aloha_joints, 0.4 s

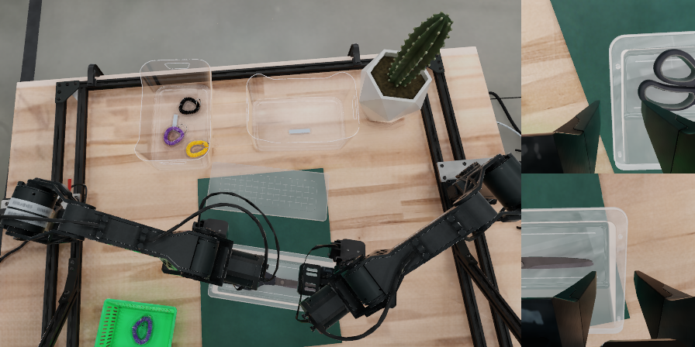R joints 30 115 83 -58 -1 133, -187 -143 68, -1 1 -100, -24 -97 -1, 33. L joints -18 115 83 -58 1 -96, -124 114 66, -1 0 -100, -22 -97 1, 34. Camera -197 16 966, 29 -2 -96, -9 -100 -1
[-0.310, 2.005, 1.449, -1.011, 0.016, -1.673, 0.42, 0.525, 2.000, 1.450, -1.020, -0.013, 2.325, 0.41]

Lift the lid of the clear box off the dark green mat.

[-0.270, 1.994, 1.637, -1.214, 0.007, -1.472, 0.43, 0.543, 1.773, 1.365, -1.028, 0.117, 2.331, 0.42]
